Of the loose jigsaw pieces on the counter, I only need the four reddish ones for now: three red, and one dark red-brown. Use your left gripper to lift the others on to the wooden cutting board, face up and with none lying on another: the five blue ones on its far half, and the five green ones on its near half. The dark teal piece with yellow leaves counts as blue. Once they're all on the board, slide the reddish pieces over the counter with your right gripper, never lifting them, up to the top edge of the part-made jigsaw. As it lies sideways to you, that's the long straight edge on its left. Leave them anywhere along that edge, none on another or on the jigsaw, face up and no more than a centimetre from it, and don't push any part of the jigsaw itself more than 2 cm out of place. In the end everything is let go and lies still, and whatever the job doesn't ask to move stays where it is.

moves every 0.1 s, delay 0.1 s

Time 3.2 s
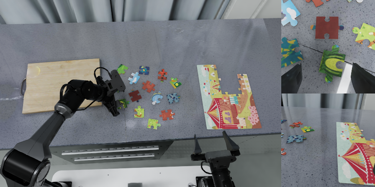C566 R569699299491513599599491510105 L482703335542587525546503411062

L511479486499504495500
L507477487500503496500
L505476488501503496500
L505476488501503496500
L505476488501503496500
L505476488501502496500
L505476488501502496500
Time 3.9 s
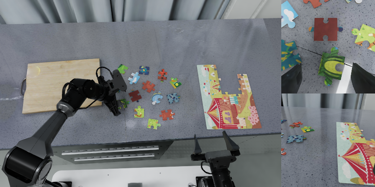C566 R569699299491513599599491510105 L482703335542587524545503411062

L505479489500502496500
L505481489500502496500
L505481489500502496500
L505481490500502496500
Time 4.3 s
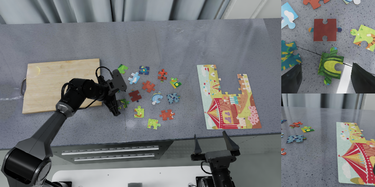C566 R569699299491513599599491510105 L482702335543587524545503411062

L505482490500502497500
L504482490500502497500
L504482490500502496500
L504482490500502497500
L504482490500502497500
L504482490500501496500
L504483490500501496500
